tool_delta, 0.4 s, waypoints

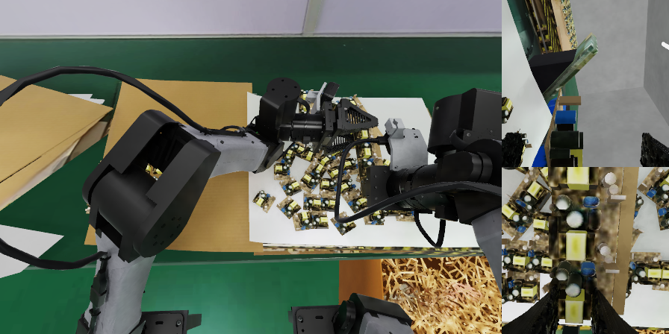R 228 406 183, -1 92 39, 100 2 -2, 23. L 226 389 303, 100 0 -7, -1 -99 -16, 77. Camera 523, 1 87 49, 100 -1 0

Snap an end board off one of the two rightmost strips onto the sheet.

R502505493496502502477 L502497500501501499458
